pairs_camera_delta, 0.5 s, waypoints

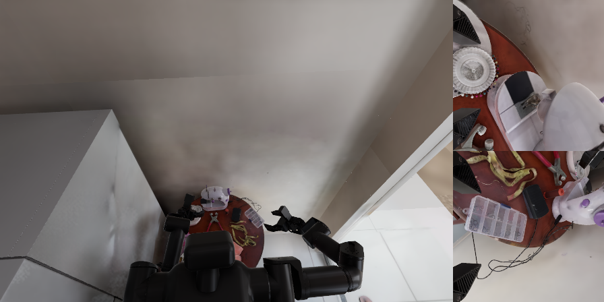R 258 426 1301, -57 10 81, 62 -60 51, 89. L -196 392 1382, 25 9 96, 93 24 -27, 83. Camera 1346, -2 -66 -75

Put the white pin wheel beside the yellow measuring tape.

R: position x=+0 y=+0 z=+0 rotation rx=+0.0 ry=+0.0 rz=+0.0 | L: position x=-5 y=+2 z=+21 rotation rx=-1.5 ry=-0.6 rz=+2.2 grip=+1
